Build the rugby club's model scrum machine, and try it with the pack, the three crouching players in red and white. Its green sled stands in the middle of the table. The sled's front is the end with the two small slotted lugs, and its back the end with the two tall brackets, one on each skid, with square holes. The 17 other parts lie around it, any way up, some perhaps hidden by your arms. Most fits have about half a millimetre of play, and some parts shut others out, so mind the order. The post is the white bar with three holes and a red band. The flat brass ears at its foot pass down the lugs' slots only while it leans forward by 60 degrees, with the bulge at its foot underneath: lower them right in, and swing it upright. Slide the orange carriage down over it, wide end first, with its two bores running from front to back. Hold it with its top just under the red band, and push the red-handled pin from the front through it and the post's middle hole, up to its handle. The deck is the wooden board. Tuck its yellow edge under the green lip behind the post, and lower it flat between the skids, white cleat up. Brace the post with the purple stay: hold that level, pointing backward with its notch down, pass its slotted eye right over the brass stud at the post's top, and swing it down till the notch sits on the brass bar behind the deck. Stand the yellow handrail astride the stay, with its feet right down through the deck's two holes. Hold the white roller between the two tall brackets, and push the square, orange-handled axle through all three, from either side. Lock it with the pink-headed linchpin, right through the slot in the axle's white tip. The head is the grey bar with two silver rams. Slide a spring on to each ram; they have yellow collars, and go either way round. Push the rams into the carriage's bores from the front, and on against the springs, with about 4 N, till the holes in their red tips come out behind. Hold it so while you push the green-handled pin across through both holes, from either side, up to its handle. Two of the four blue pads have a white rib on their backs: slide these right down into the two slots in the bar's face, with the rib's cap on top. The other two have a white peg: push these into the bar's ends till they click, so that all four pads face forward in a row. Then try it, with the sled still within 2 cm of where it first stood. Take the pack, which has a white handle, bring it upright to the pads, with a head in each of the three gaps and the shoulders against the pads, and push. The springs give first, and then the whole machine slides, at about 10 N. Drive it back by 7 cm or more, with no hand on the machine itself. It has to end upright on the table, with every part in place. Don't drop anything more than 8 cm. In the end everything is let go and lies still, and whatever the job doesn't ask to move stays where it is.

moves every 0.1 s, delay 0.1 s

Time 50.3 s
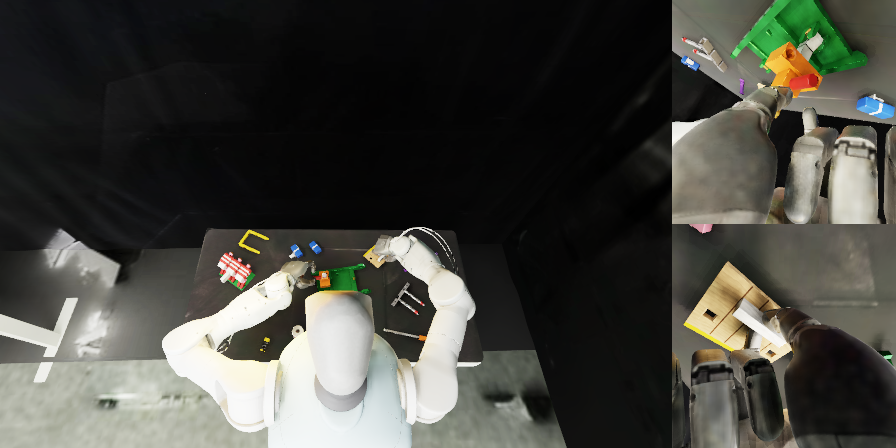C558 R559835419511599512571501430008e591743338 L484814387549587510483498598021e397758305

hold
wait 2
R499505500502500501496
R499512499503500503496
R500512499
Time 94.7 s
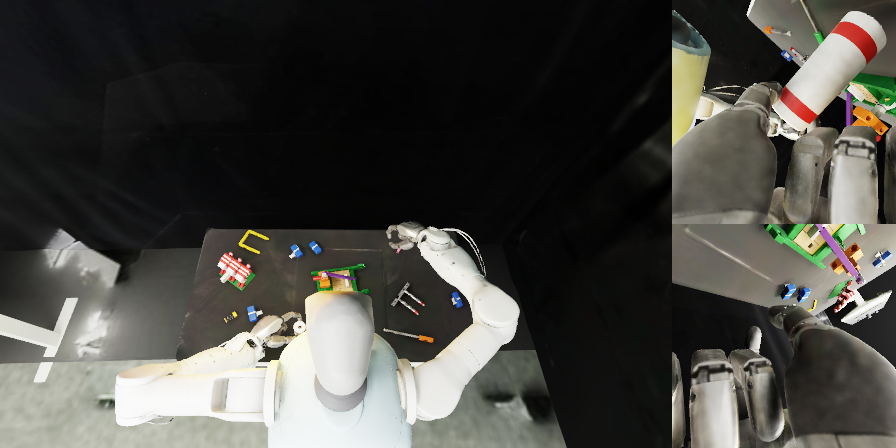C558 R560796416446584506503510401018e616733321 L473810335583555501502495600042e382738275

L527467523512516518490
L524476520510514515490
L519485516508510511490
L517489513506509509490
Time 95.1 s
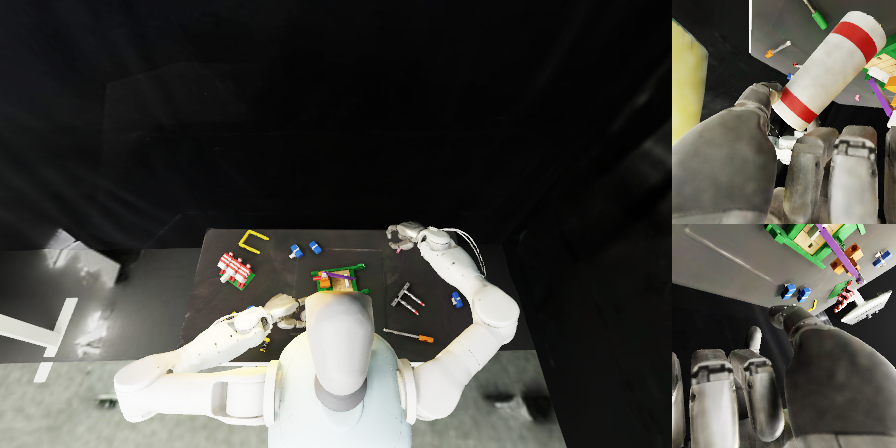C558 R560796416446584506503510401018e616733321 L483799344567574495526483595042e383739278

L516491512506509509490
L515492513506508509490
L516492513506508509490
L517493513507509509490
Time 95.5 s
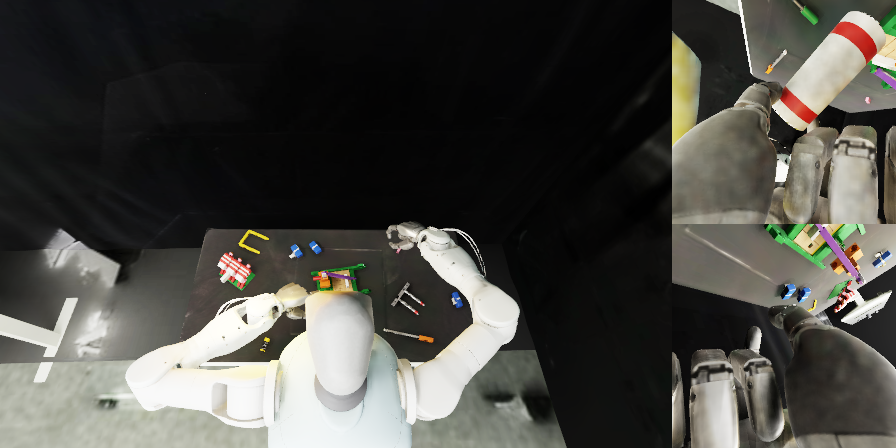C558 R560796416446584506503510401018e616733321 L490796349555583494541480589042e385748285

L518494514507509510490
L523495517508512513490
L527496520510515515490
L534500525512519519490
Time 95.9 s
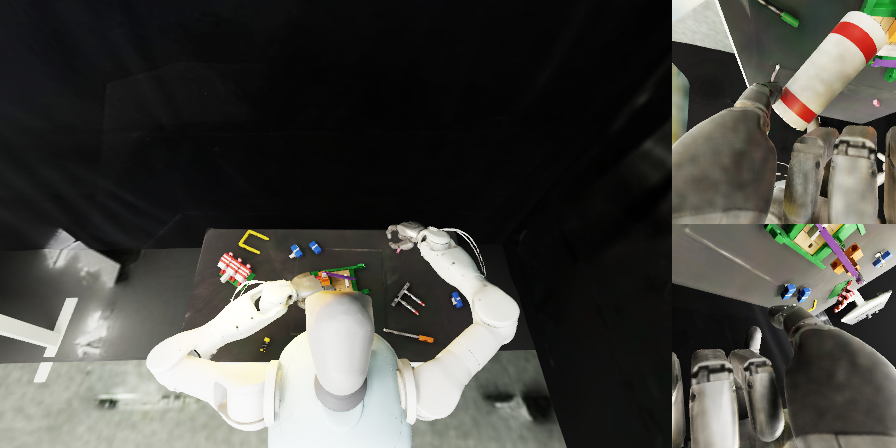C558 R560796416446584506503510401018e616733321 L498794356537593497558480579042e393756299

L539504528514521522490
L541508529515522522490
L540514529514522523490e551470561
L539520527514520522490e553462554
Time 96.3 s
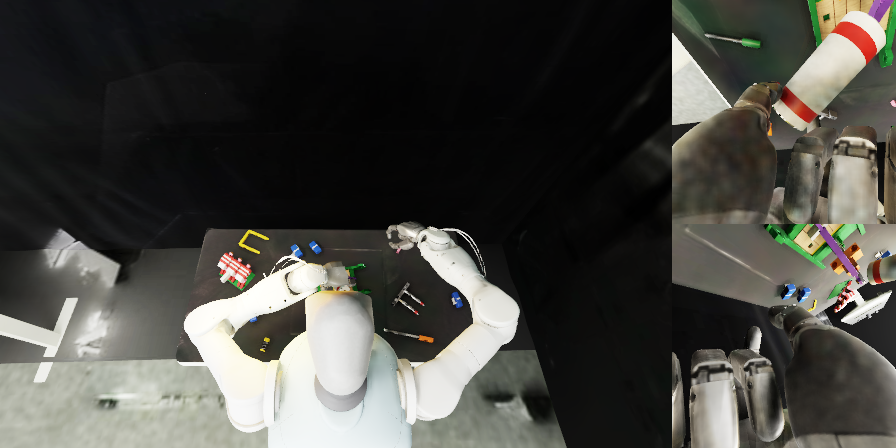C558 R560796416446584506503510401018e616733321 L511798367509599508582488556042e409759321

L537525528514520522490
L536531525512520521490
L536536524512519519490
L528536520511515515490
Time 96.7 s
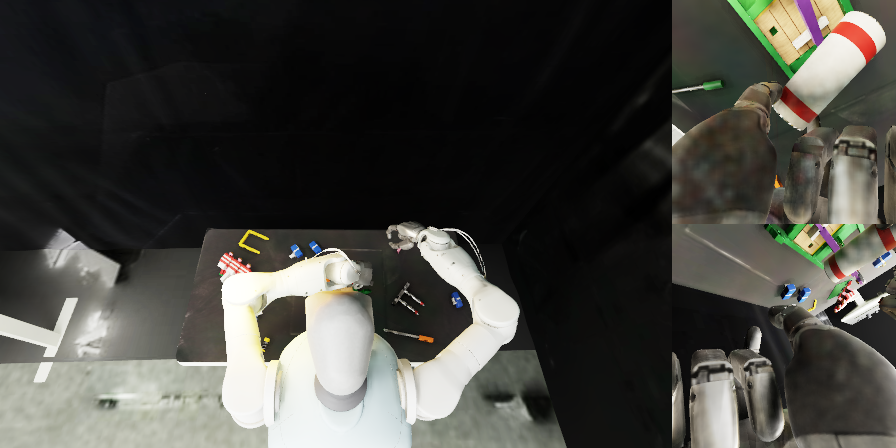C558 R560796416446584506503510401018e616733321 L525810379482594529595510529042e435745340

L522535514508512512490
L514528508504507508490
L508520503502504504490
L503511501e512495500
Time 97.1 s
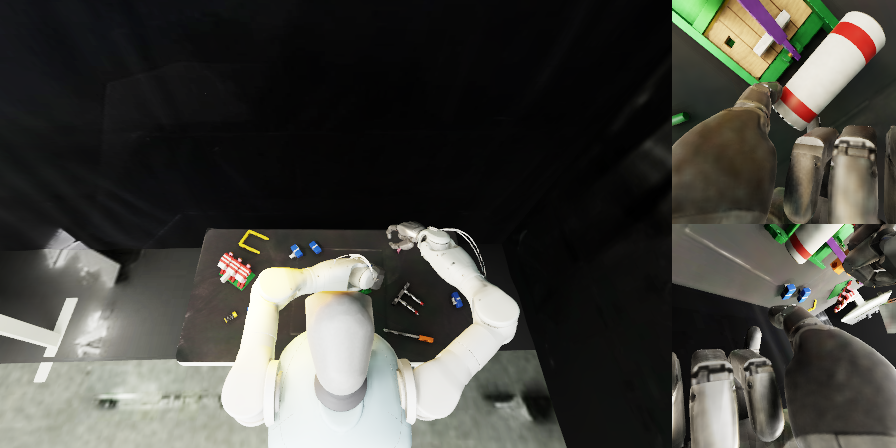C558 R560796416446584506503510401018e616733321 L535825386471585545596525514042e457740343

L502502499e506493501
hold
hold
hold
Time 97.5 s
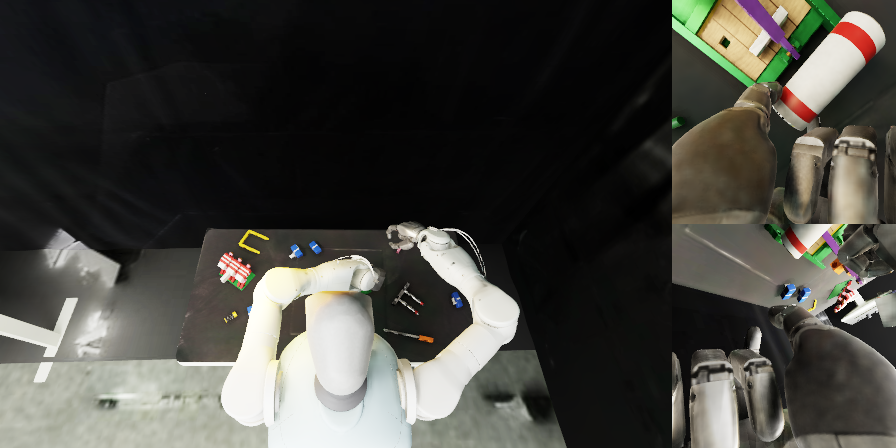C558 R560796416446584506503510401018e616733321 L535827386471584546596526513042e460739343

hold
L501504501501499500490
L502509501502498500490
L501511500
L500511500e512493499
L500507500e511490500
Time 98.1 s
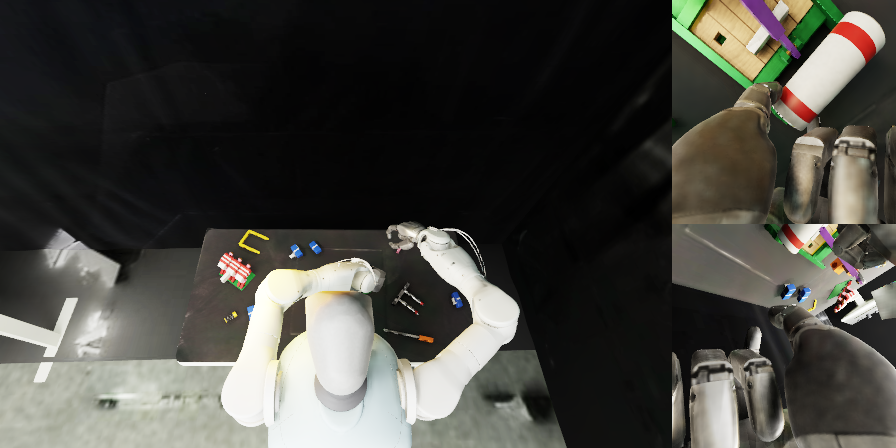C558 R560796416446584506503510401018e616733321 L535831386470584546595526515042e462741342

hold
hold
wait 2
L501507500
L501514500
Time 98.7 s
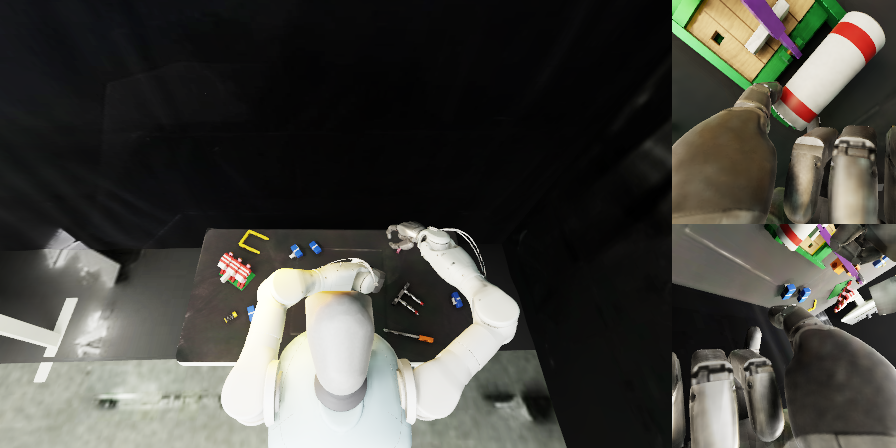C558 R560796416446584506503510401018e616733321 L536833387470583546595526515042e464739342

L500514499
L500511500e510498498
L500505500e508495499
hold
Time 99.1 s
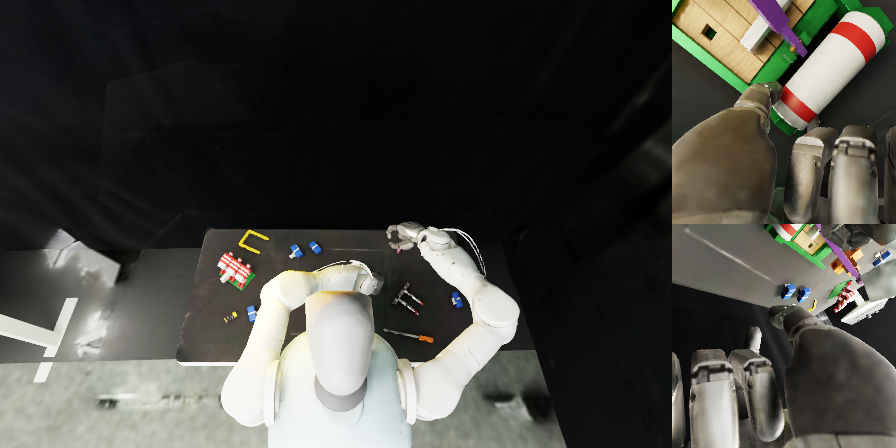C558 R560796416446584506503510401018e616733321 L536838386470584546595526515042e467740341

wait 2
L500501500
L500503500
L500502500
hold
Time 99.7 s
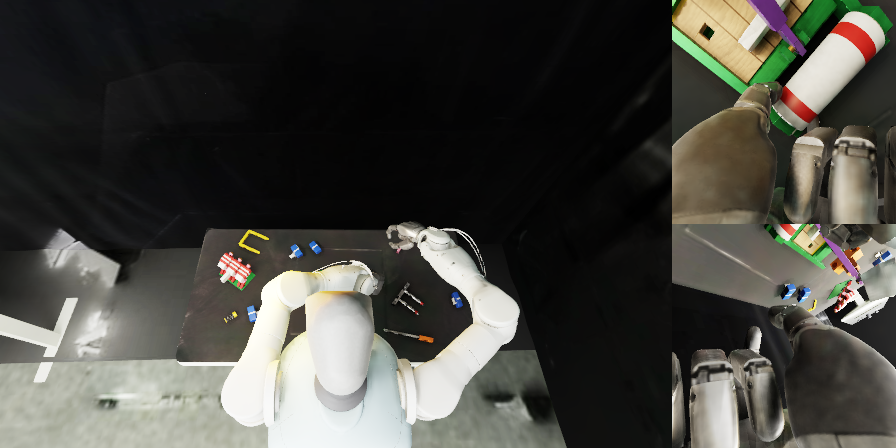C558 R560796416446584506503510401018e616733321 L536838386470583546595526515042e467740341

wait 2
L500500500500500500515
L500500500500500500515
L500500500500500500515
hold
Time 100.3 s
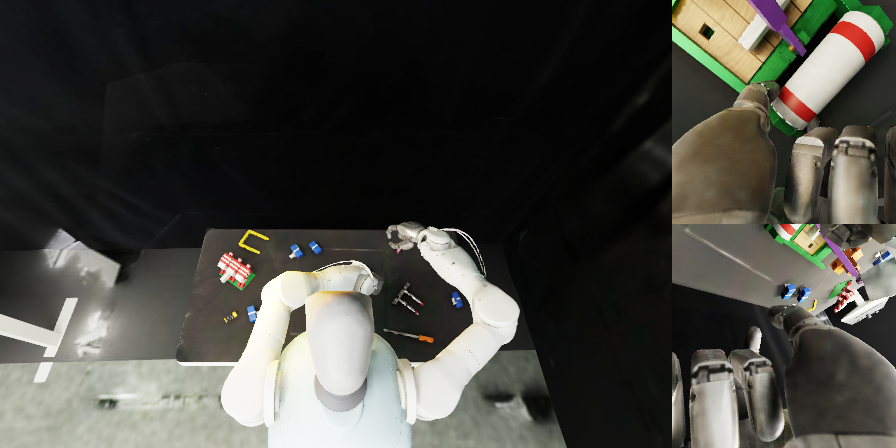C558 R560796416446584506503510401018e616733321 L536838386470583546595526515049e467740341

hold
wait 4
L503493497
L505485494
L505483494
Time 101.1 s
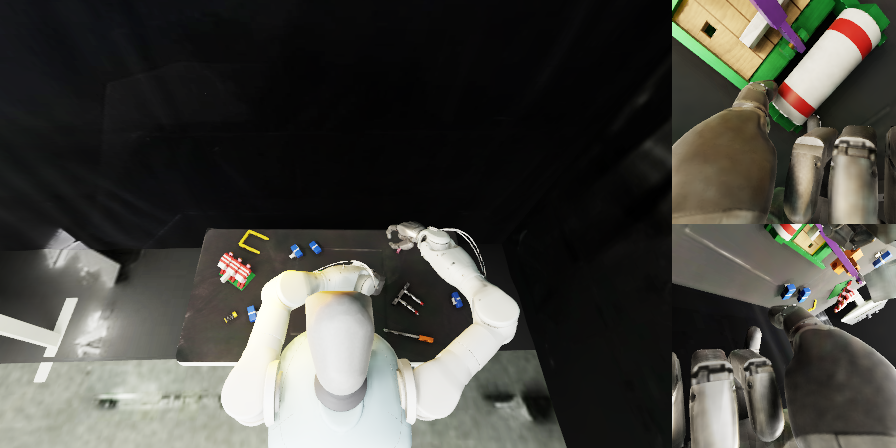C558 R560796416446584506503510401018e616733321 L537836386470583547595526515050e467739341

L504484494
L503491496
L501498500
hold
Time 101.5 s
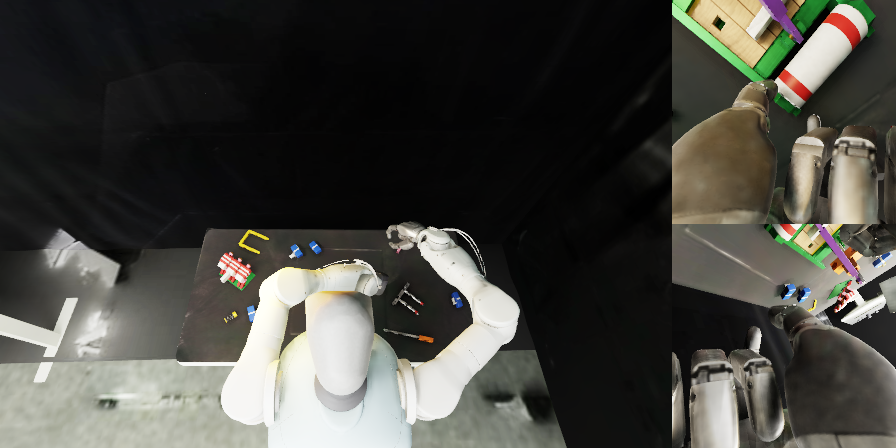C558 R560796416446584506503510401018e616733321 L538831384470583547595526515050e467735342

hold
hold
L492489506499495497472
L484477514500489494472
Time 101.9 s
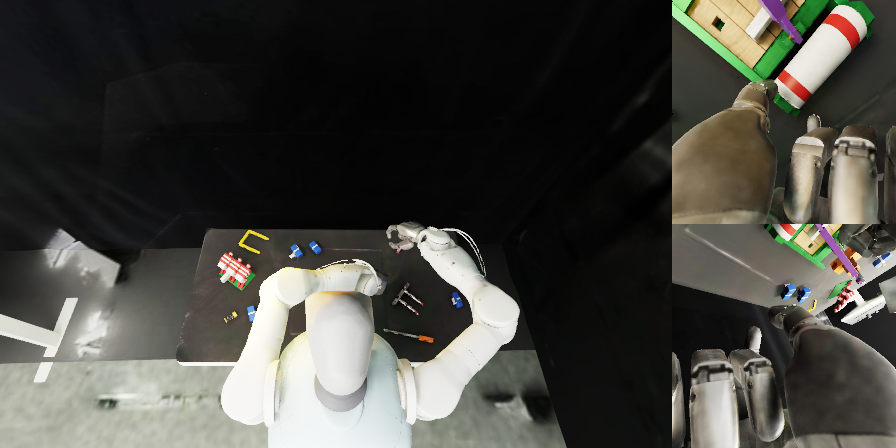C558 R560796416446584506503510401018e616733321 L538830384470584546595525516043e465735342

L470469527500483492489
L461467532499480490500
L454472537499479491500
L449479537498480493500
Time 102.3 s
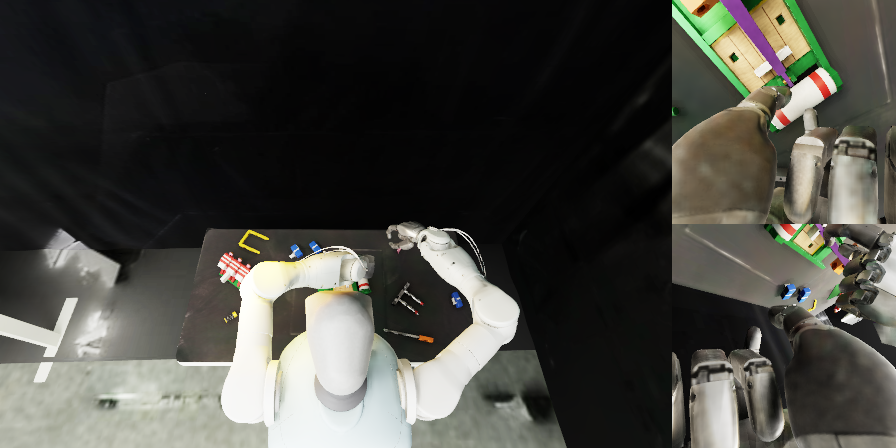C558 R560796416446584506503510401018e616733321 L525818395471588537591514539023e451730344

L445487535497481495500
L442492535497482496500
L440499530498484497500
L438504528498485497500
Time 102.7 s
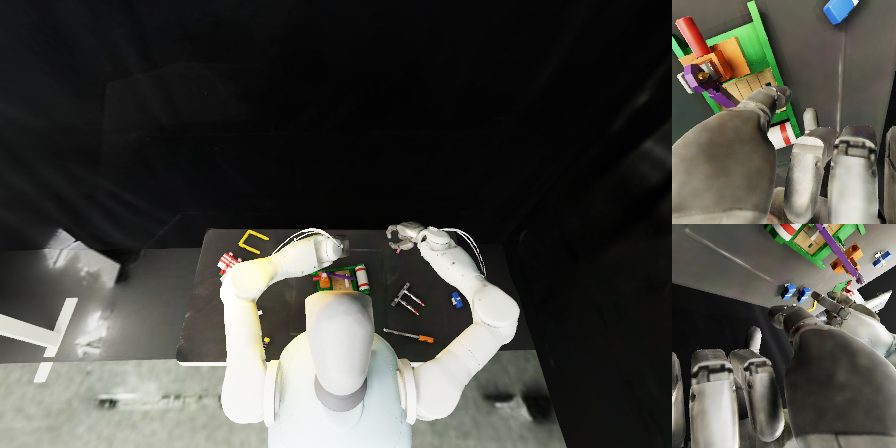C558 R560796416446584506503510401018e616733321 L501813410469591525577509563023e437729342

L435510525498485498500
L435513521499486499500
L435516518500486500500e485505494
L435518516500487500500e488506495
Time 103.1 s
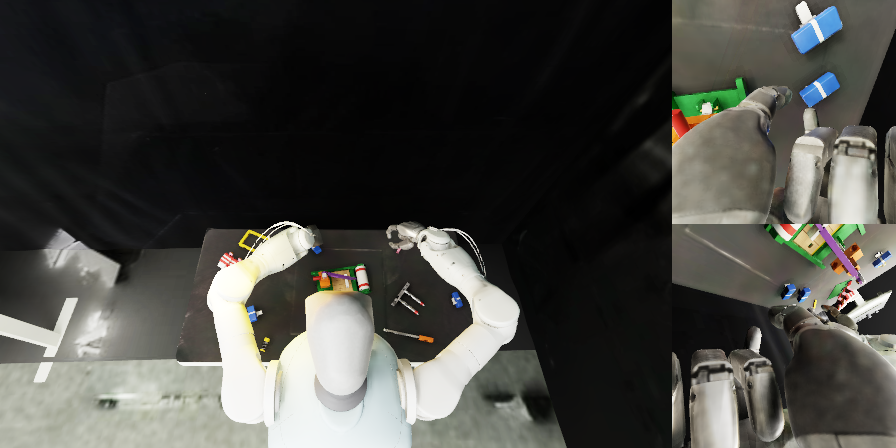C558 R560796416446584506503510401018e616733321 L474817421466593517562509578023e428732339

L439518513501489500500
L443518509501489500500
L454516506501491500500
L463513504501493500500
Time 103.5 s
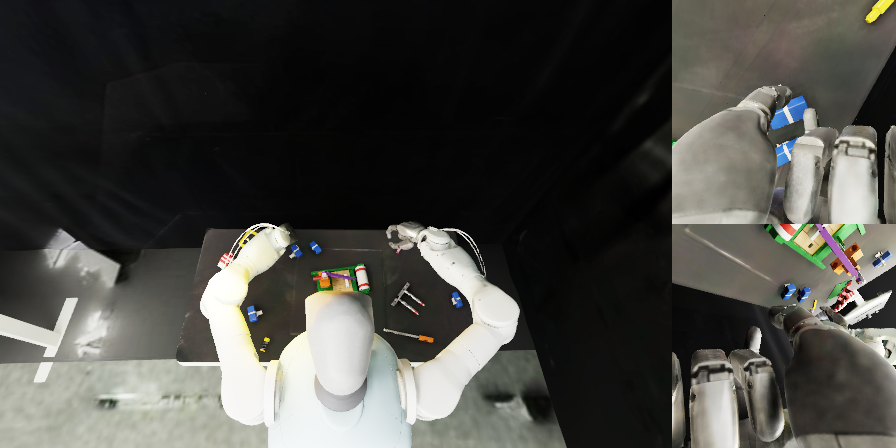C558 R560796416446584506503510401018e616733321 L448825426464592512548507587023e423736337

L468512503501494500500
L468512503502494500500
L467512502502494499500
L464512502502494499500
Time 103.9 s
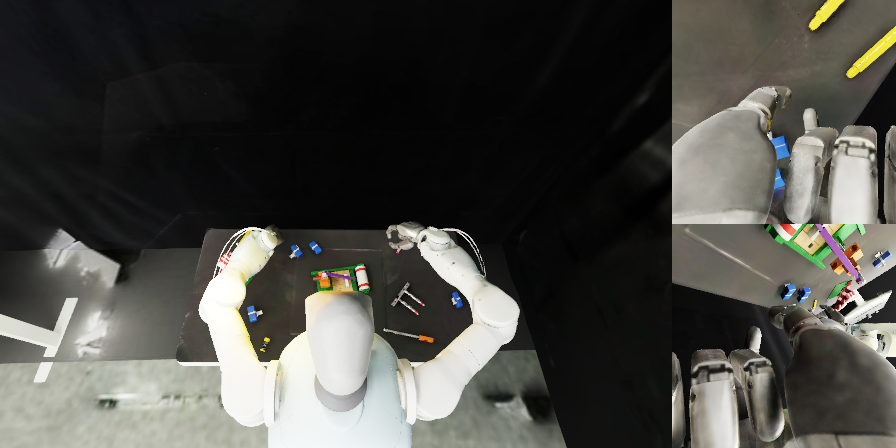C558 R560796416446584506503510401019e616733321 L434830428463592511540505592023e421740336

L465512501502494499500
L467511501503493499500
L475504500502495499500
L482498500502496499500
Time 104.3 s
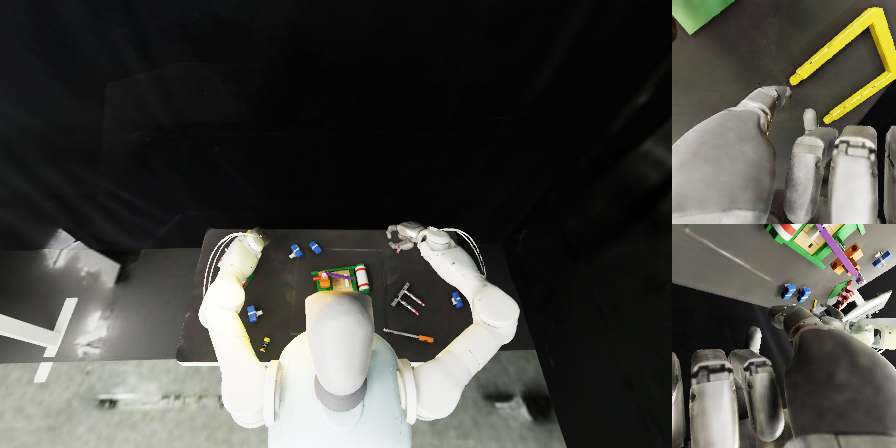C558 R560796416446584506503510401019e616733321 L420834429463592511531501595023e420745334

L491497500
L498499500
hold
hold
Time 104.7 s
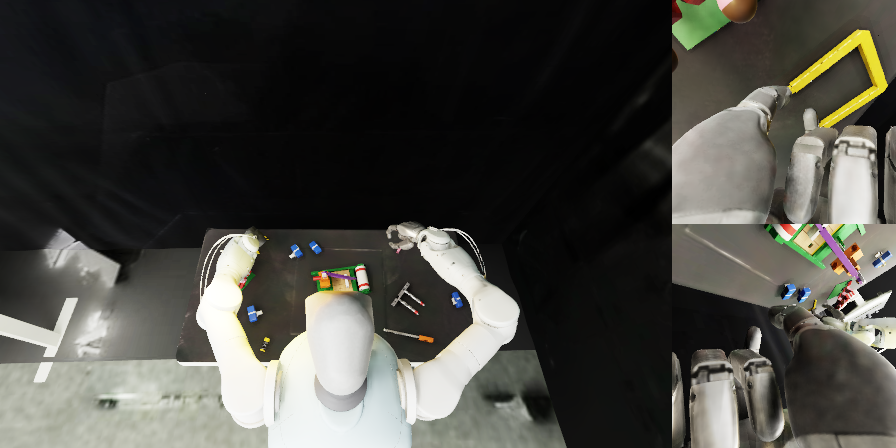C558 R560796416446584506503510401019e616733321 L416833429464592511528499596023e419746333

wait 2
L499509502
L498518503
L500517501
L500513500
L500509500
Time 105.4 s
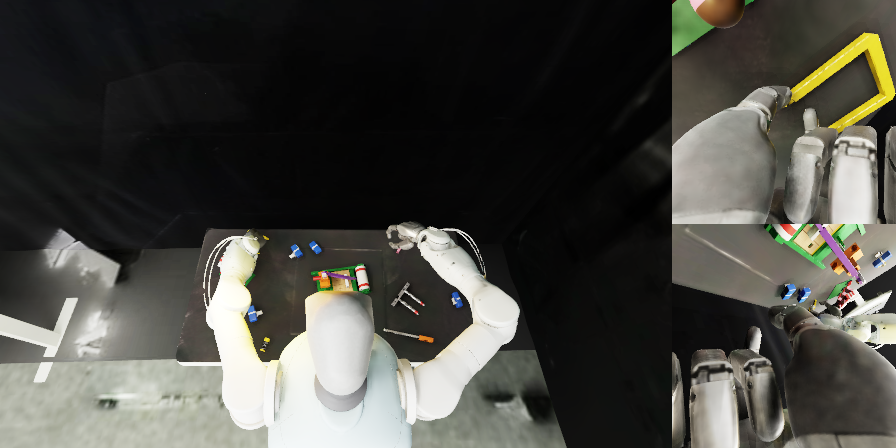C558 R560796416446584506503510401019e616733321 L415839430464592511528499596023e424751334

L500507500
L501506500
L501506500
L500503500
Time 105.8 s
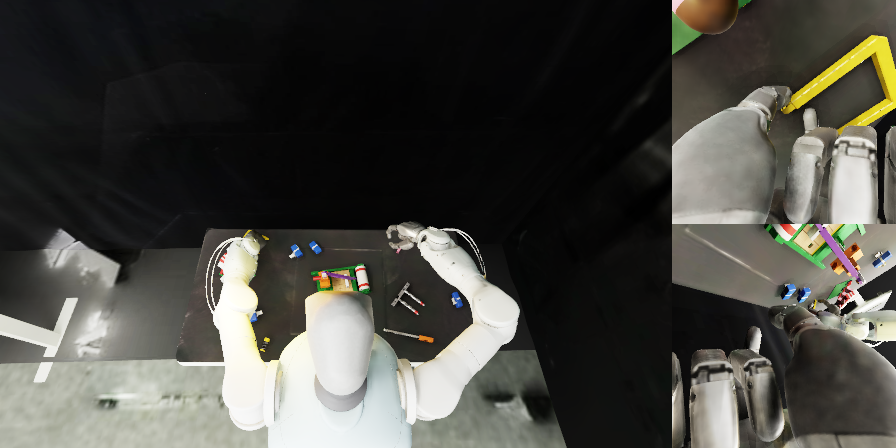C558 R560796416446584506503510401019e616733321 L415842430463592511528499596023e428755334

Le497498500
hold
hold
L500500500501500500493
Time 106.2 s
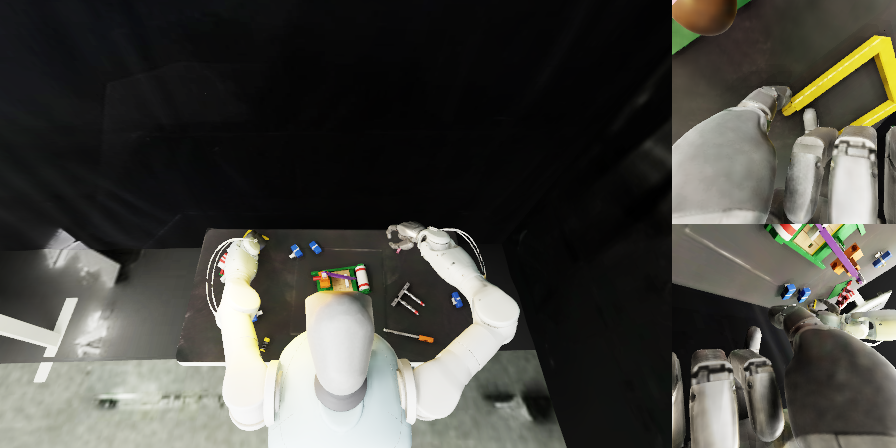C558 R560796416446584506503510401019e616733321 L415843430464593511528499596023e429756334

L501501500501500501493
L499501500
L500502500
L501503499
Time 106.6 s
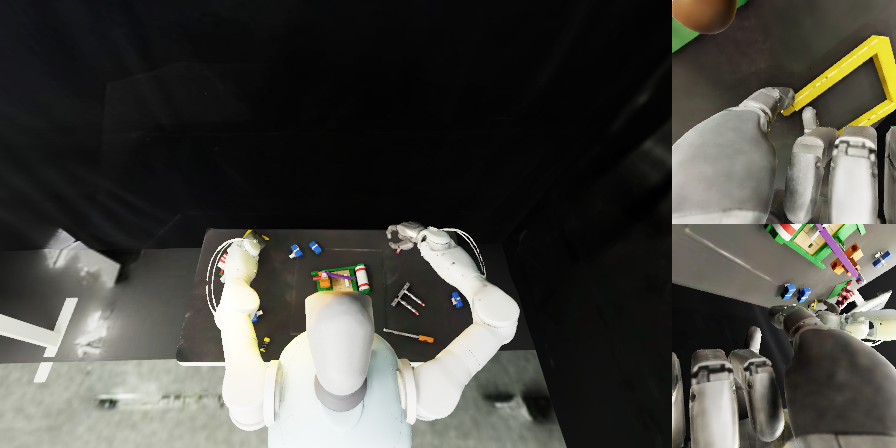C558 R560796416446584506503510401019e616733321 L415843430463592512528499596017e429756334

L501502500
L501502500
L502502500
L500502500
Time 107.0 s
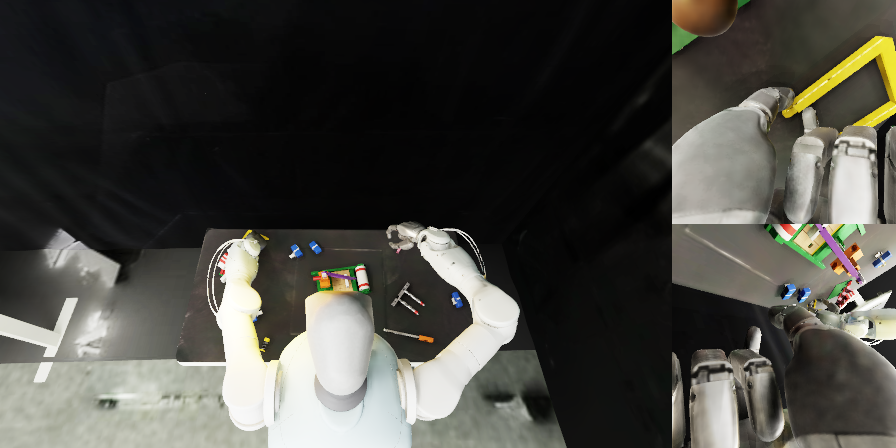C558 R560796416446584506503510401019e616733321 L415843430463592512528499596017e430757334

L501503500
L500500500
hold
hold
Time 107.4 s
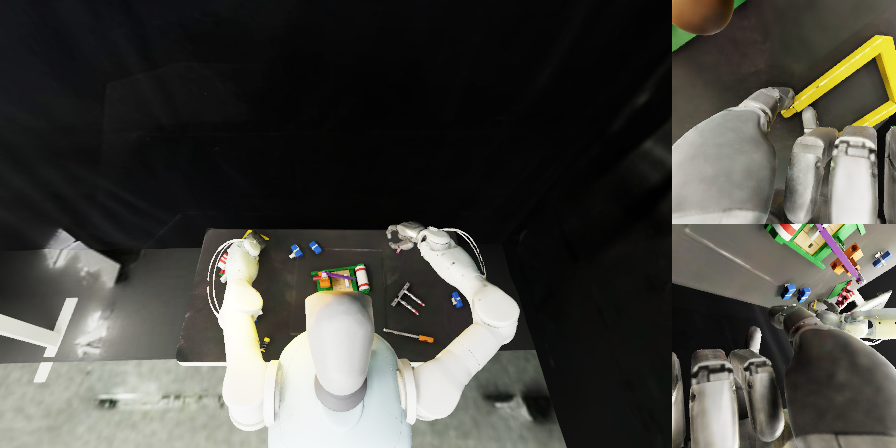C558 R560796416446584506503510401019e616733321 L415843430463592512528499596017e431757334

hold
hold
Le503502500
hold
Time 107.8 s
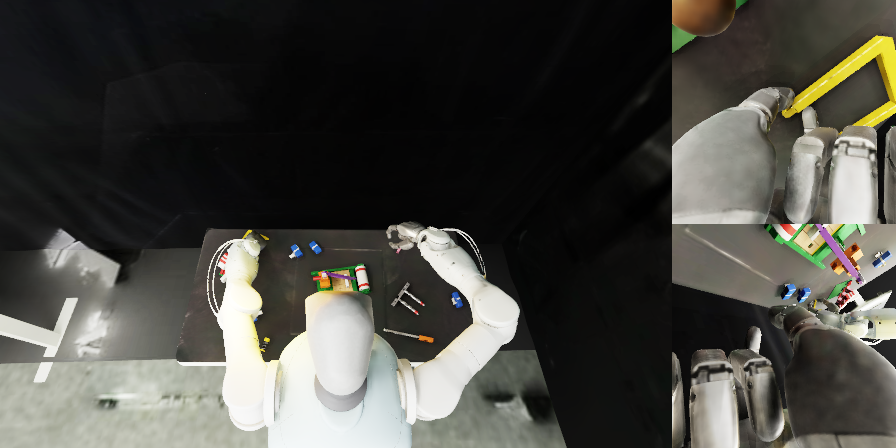C558 R560796416446584506503510401019e616733321 L415843430463592512528499596017e431757334

hold
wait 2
L500500501500500500483
L500500501500500500483
L502501500500500499494
